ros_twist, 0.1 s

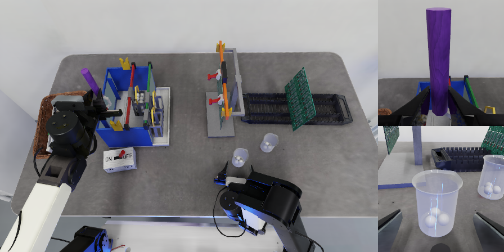R 283 -150 38, 97 -15 -18, -15 -99 0, 78. L 372 286 345, 98 4 -18, 4 -100 0, 18. Camera -7 5 870, 47 4 -88, 4 -100 -2

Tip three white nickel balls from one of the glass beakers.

right_twist: {linear: {x: 0.015, y: 0.001, z: -0.004}, angular: {x: 0.00, y: 0.00, z: 0.00}}
right_gripper: {position: 0.078}
left_twist: {linear: {x: 0.000, y: 0.000, z: 0.000}, angular: {x: 0.00, y: 0.00, z: 0.00}}
left_gripper: {position: 0.000}
